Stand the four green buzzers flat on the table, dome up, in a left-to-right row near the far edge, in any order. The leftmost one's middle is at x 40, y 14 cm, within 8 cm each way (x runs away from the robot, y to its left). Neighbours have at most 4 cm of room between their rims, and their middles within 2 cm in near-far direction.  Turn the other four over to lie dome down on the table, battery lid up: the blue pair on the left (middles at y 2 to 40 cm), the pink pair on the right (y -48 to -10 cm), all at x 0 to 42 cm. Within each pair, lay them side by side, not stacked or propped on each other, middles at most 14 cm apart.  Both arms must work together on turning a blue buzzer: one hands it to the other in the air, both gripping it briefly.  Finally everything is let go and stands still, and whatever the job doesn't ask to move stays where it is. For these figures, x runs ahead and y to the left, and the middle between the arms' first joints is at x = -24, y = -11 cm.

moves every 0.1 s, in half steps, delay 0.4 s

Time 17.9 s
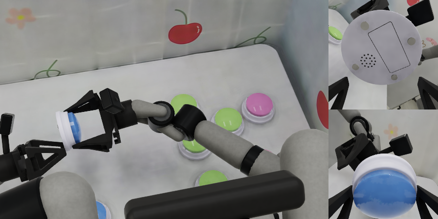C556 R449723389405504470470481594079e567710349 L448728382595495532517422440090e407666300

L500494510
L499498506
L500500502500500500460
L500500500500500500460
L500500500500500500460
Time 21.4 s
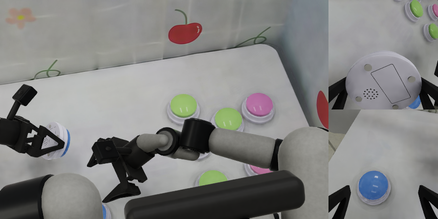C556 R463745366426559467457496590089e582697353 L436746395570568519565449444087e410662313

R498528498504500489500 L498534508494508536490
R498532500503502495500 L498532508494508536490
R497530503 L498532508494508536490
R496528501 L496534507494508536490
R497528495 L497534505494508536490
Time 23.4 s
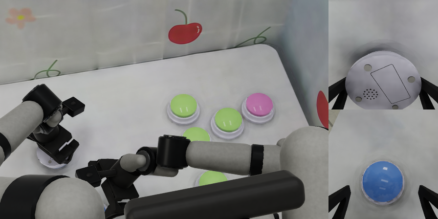C556 R461758361440574470456500590089e573699355 L432768400502600503579500438087e423670331

R500504500 L500504498
L500504498
hold
hold
hold
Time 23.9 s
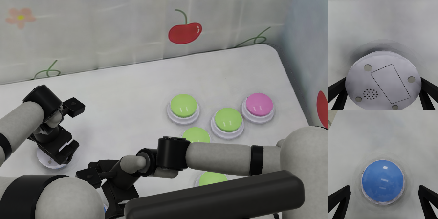C556 R461759361440574471456500590089e573699355 L432768400502600503578501438087e423670331

hold
R495514495 L500500500498500500514
R488526491 L500498498
R483536486 L497484495
R481536486 L496472489
R484532490 L497462487
R486528491 L491458486
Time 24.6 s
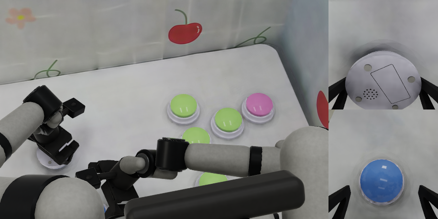C556 R460761361440575471456499590089e572700355 L432769400502600503578501438087e423670331

R489518494 L495458485500498492500
R493510494 L497460483501498484500
R495504497 L500460482502496472500
R496502499 L504460482502496464500
R498500500500498500460 L505458485502494462500
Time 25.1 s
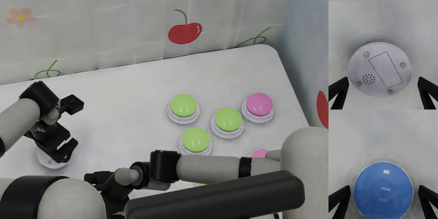C556 R457770358441575471456500590089e568704353 L433761398504600503578499437090e419665328

R498500500500498500460 L510460482502494462500
R500486500500500500460 L516462481502494460500
R502472500500500500460 L518468475501496459500
R504448509496500509460 L520472474501496459500
R510434522494500517490 L521472478502494460500
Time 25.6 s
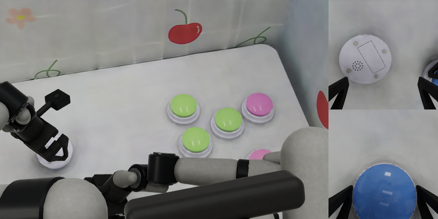C556 R456771358440575471456500590080e567705352 L434753394530595506576480439090e414659320

R518434539492502527490 L523472478502494460500
R520434541491502535490 L523472476500496461500
R524440542488502536490 L527472477500496461500
R525446534484500536490 L529472480502496460500
R523444536486500536490 L527472479502496460500
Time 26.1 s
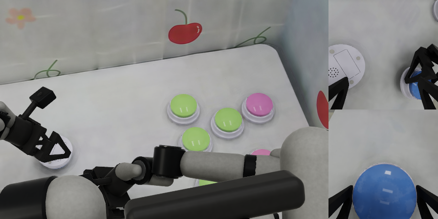C556 R456761360434569470456497590080e571703352 L440744390561579510567456440090e410657311

R522444541488502536490 L525474477502496460500
R524448542486502538490 L529474480502496460500
R523448544486502538490 L529474480502496460500
R521446545488502536490 L528474482502496460500
R519442545488500538490 L528474482502496460500
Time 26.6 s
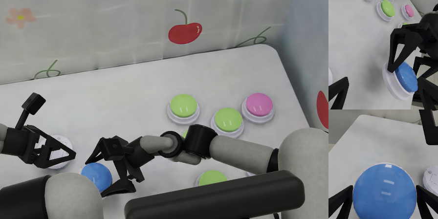C556 R461744373414538467460490591080e581703349 L448737384586550514548435441090e408658306

R515436544489500541490 L530474482502496460500
R513436544489502541490 L530474482502496460500
R509434543489502541490 L530474484503498458500
R509432545489502541490 L530474484502498460500
R502432539490502539490 L526474493501496467500
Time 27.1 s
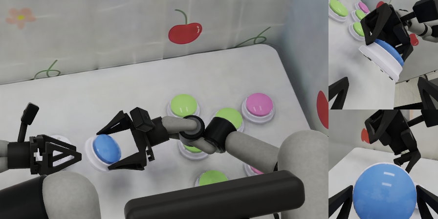C556 R467733383406508466465488593080e580707346 L455732380596520518527424440090e407661303

R497438532491502535490 L522474503501498478500
R497452522494500527490 L517478506501500484500
R493456515493500531490 L510474519502500492500
R487454512492502537490 L505468532
R483460504493502533490 L502466537
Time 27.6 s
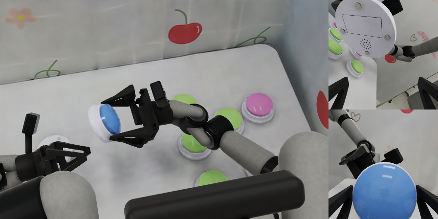C556 R468719393409474469471487595080e572713345 L461726377597491521506420440090e408666301

R485466501494502527490 L498466538
R497478505497502516490 L499482522
R503488505499500506490 L498494510
R507492506 L497496505
R507492506 L497496505
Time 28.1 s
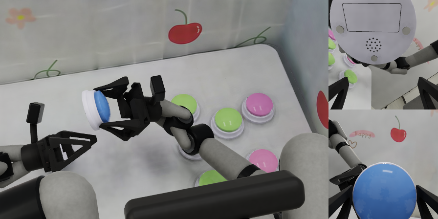C556 R464709395419449472476486596080e561717343 L463719382597485520500421439090e408667303

R507492504 L497496505
R507494504 L497496505
R505494503 L499496506
R503494503 L499498504
R502496500
hold
